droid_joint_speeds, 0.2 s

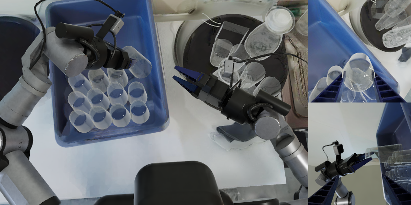R joints -10 -55 10 -124 -114 23 -56, 415 -74 292, 61 79 -1, -3 0 -100, 84. L joints -78 57 -45 -85 96 74 78, 489 65 248, 24 -54 -81, -59 -74 32, 52. Camera 120 12 1269, 21 -1 -98, -7 -100 0

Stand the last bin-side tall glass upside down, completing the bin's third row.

[0.00, 0.01, 0.00, -0.01, 0.00, -0.01, 0.00, 0.18, -0.61, -0.39, -0.46, 0.15, -0.55, 0.39, -0.07, 0.90]
